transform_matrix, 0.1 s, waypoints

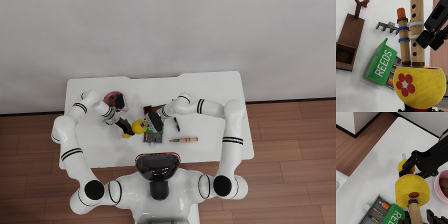R 331 57 222, 3 51 -86, 84 46 29, 34. L 298 157 163, -30 -45 -84, -88 -21 43, 30. Camera 42 -31 1300, 30 -2 -95, -6 -100 0
right matrix: -0.542 0.840 0.025 0.331 0.732 0.457 0.506 0.057 0.413 0.293 -0.862 0.222; gripper: 0.034
left matrix: 0.365 -0.880 -0.305 0.298 -0.871 -0.207 -0.446 0.157 0.330 0.428 -0.841 0.163; gripper: 0.030

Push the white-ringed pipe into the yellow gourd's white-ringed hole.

right matrix: -0.538 0.842 0.025 0.320 0.737 0.455 0.500 0.032 0.410 0.288 -0.866 0.235; gripper: 0.033
left matrix: 0.370 -0.876 -0.309 0.299 -0.871 -0.211 -0.444 0.158 0.324 0.433 -0.841 0.162; gripper: 0.000
